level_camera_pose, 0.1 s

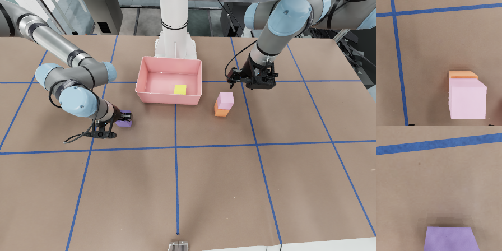R -279 643 321, 1 95 31, -100 0 4, 58. L 248 500 410, 1 99 10, -100 0 3, 87. Camera 698, 4 91 41, 100 -5 0
R430661330501595531400500504058 L562625353501599510400500503087

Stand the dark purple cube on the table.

R429662330501595531400500505018 L562625353501599510400500503088
